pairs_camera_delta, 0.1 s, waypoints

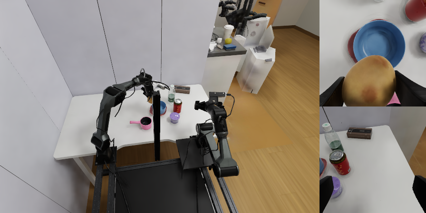R 280 -19 997, 0 -26 97, 100 5 2, 106. L -53 -57 1211, 16 54 82, 78 44 -44, 65. Camera 963, 0 -71 -70

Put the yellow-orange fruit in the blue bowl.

R: position x=+0 y=+0 z=+0 | L: position x=+0 y=+0 z=+0 rotation rx=+0.2 ry=+0.0 rz=-0.2 grip=-39
